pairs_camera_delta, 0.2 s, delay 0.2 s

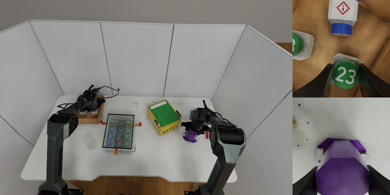R 284 211 948, 1 59 81, 97 18 -14, 57. L -360 76 1069, -21 37 91, 87 -35 34, 33. Camera 923, 2 -65 -76

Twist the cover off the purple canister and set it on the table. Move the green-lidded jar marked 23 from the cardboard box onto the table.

R: position x=+1 y=+0 z=-1 rotation rx=+0.2 ry=-10.5 rz=-12.2 grip=-41 | L: position x=+4 y=-22 z=-38 rotation rx=+0.5 ry=+1.1 rz=+0.9 grip=-33
